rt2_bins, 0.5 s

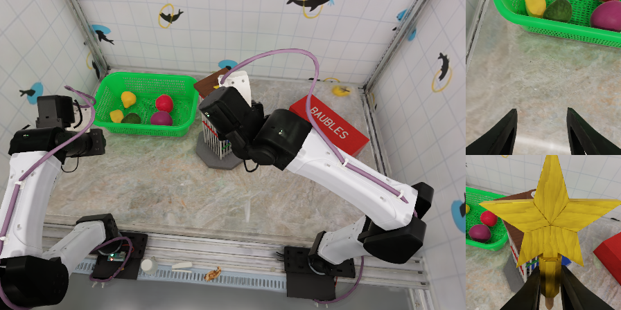R 259 -31 356, 85 16 -50, 25 -96 12, 15. L 231 356 199, 55 12 -83, 21 -98 0, 40. Camera -156 -47 829, 52 2 -85, 8 -100 2

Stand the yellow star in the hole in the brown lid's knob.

0 171 143 147 148 89 107 235 128 128 128 128 128 128 149
